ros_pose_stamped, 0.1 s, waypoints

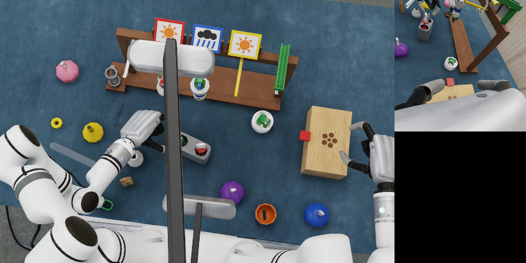R 308 -324 237, 44 70 -57, 89 -24 38, 52, tips -3 87 134, -15 130 153, -14 79 81, -30 80 71, -46 83 61. L 312 95 98, -7 -86 -51, 100 -8 0, 30, tips 0 90 125, 20 118 147, 18 80 81, 34 81 71, 54 79 71. Camera -4 -1 1354, 26 3 -97, 11 -99 0
right_pose: {position: {x: 0.3083, y: -0.3243, z: 0.2372}, orientation: {x: -0.649, y: -0.603, z: -0.448, w: 0.120}}
right_gripper: {position: 0.0516}
right_thumb: {thumb_x: -0.0028, thumb_y: 0.0866, thumb_z: 0.1340}
right_index: {index_x: -0.0150, index_y: 0.1303, index_z: 0.1531}
right_middle: {middle_x: -0.0139, middle_y: 0.0792, middle_z: 0.0809}
right_ring: {ring_x: -0.0304, ring_y: 0.0798, ring_z: 0.0707}
right_little: {little_x: -0.0459, little_y: 0.0830, little_z: 0.0612}
left_pose: {position: {x: 0.3117, y: 0.0955, z: 0.0983}, orientation: {x: 0.637, y: 0.590, z: -0.364, w: 0.337}}
left_gripper: {position: 0.0300}
left_thumb: {thumb_x: 0.0003, thumb_y: 0.0896, thumb_z: 0.1252}
left_index: {index_x: 0.0204, index_y: 0.1180, index_z: 0.1471}
left_middle: {middle_x: 0.0179, middle_y: 0.0798, middle_z: 0.0815}
left_ring: {ring_x: 0.0335, ring_y: 0.0808, ring_z: 0.0706}
left_little: {little_x: 0.0544, little_y: 0.0791, little_z: 0.0708}

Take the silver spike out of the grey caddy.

right_pose: {position: {x: 0.3078, y: -0.3240, z: 0.2370}, orientation: {x: -0.650, y: -0.603, z: -0.448, w: 0.119}}
right_gripper: {position: 0.0579}
right_thumb: {thumb_x: -0.0028, thumb_y: 0.0870, thumb_z: 0.1335}
right_index: {index_x: -0.0151, index_y: 0.1297, index_z: 0.1531}
left_pose: {position: {x: 0.3107, y: 0.0860, z: 0.0934}, orientation: {x: 0.636, y: 0.590, z: -0.367, w: 0.336}}
left_gripper: {position: 0.0287}
